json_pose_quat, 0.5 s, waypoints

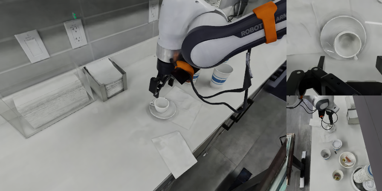R 556 250 125, 3 -1 -100, -10 99 -2, 87. Camera 271 598 574, 52 -44 -73, -64 -77 1
{"arm": {"position": [0.556, 0.250, 0.125], "rotation": [0.014, -0.050, 0.999, -0.008], "gripper": 0.087}}

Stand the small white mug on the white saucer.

{"arm": {"position": [0.550, 0.252, 0.137], "rotation": [-0.004, -0.059, 0.998, 0.001], "gripper": 0.086}}
